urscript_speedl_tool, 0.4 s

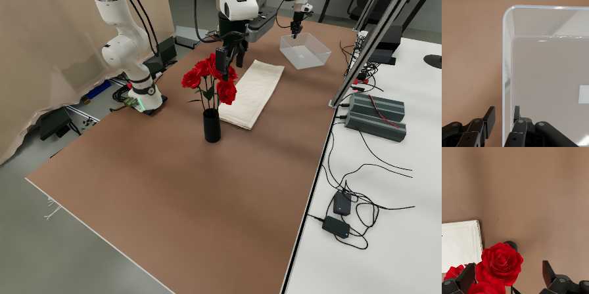R 31 344 540, 2 100 -3, -54 -2 -84, 88. L 576 691 1595, 2 100 -7, 28 -7 -96, 30. Camera 779, -2 81 58, 100 2 0

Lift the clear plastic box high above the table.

speedl(in_tool([0.000, 0.000, 0.000, 0.00, 0.00, 0.00]), a=5) # right
rq_move(0) # right
speedl(in_tool([-0.001, 0.001, 0.025, 0.01, -0.01, 0.00]), a=5) # left
rq_move(219) # left
